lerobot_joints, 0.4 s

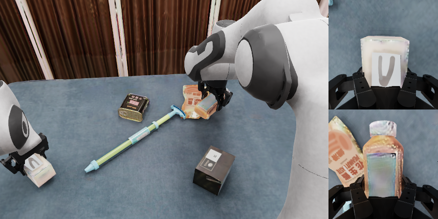R joints 6 30 -2 -111 3 140 3, 622 -200 74, 0 2 -100, -72 -70 -1, 58. L joints 2 5 18 -155 -2 159 106, 374 396 57, -2 1 -100, -77 64 2, 55. Camera -96 -9 814, 68 -1 -73, -2 -100 0
{"right_j1.pos": 5.9, "right_j2.pos": 29.6, "right_j3.pos": -1.8, "right_j4.pos": -111.0, "right_j5.pos": 2.8, "right_j6.pos": 140.5, "right_j7.pos": 3.2, "right_grip.pos": 68, "left_j1.pos": 2.0, "left_j2.pos": 5.2, "left_j3.pos": 18.3, "left_j4.pos": -155.3, "left_j5.pos": -1.7, "left_j6.pos": 159.5, "left_j7.pos": 106.3, "left_grip.pos": 64}

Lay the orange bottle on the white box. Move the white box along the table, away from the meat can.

{"right_j1.pos": 10.1, "right_j2.pos": 23.9, "right_j3.pos": -2.7, "right_j4.pos": -117.6, "right_j5.pos": 1.6, "right_j6.pos": 141.5, "right_j7.pos": 12.1, "right_grip.pos": 20, "left_j1.pos": 3.0, "left_j2.pos": 2.7, "left_j3.pos": 19.6, "left_j4.pos": -162.2, "left_j5.pos": -3.4, "left_j6.pos": 164.6, "left_j7.pos": 102.2, "left_grip.pos": 17}
